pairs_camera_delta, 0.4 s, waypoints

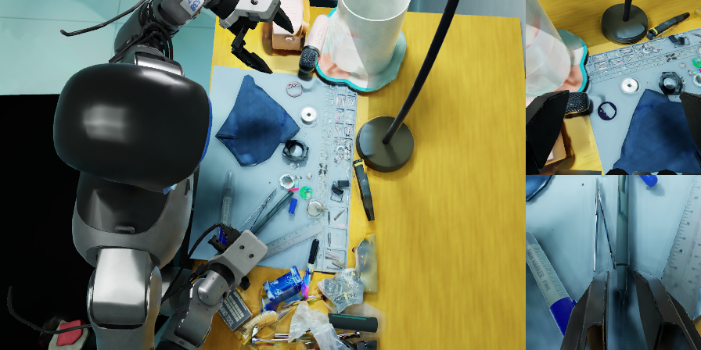R -28 115 903, 39 -47 79, 74 67 4, 18. L 25 -212 839, 72 51 48, -43 86 -27, 82. Camera 915, 0 -27 -96

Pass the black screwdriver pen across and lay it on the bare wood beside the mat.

R: position x=+1 y=+1 z=+1 rotation rx=-1.3 ry=-0.6 rz=+0.7 grip=-18 | L: position x=-2 y=+10 z=+6 rotation rx=+2.3 ry=-0.3 rz=+10.0 grip=-7
